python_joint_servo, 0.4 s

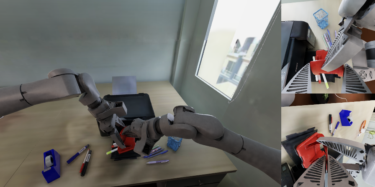R joints -22 -48 -51 -138 -52 7 59, 438 106 207, 43 63 -65, -1 72 69, 4. L joints -14 69 65 -134 -29 62 -56, 436 113 188, 9 -37 -93, -99 -8 -7, 102. Base. Camera 46 28 675, 86 -1 -51, -1 -100 0
right.servo_j([-0.381, -0.838, -0.883, -2.413, -0.907, 0.122, 1.037])
right.gripper.move(0.004)
left.servo_j([-0.251, 1.198, 1.139, -2.337, -0.514, 1.085, -0.984])
left.gripper.move(0.102)
base.move(0.000, 0.000, 0.000)

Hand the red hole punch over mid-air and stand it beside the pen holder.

right.servo_j([-0.382, -0.838, -0.884, -2.415, -0.907, 0.122, 1.034])
right.gripper.move(0.000)
left.gripper.move(0.120)
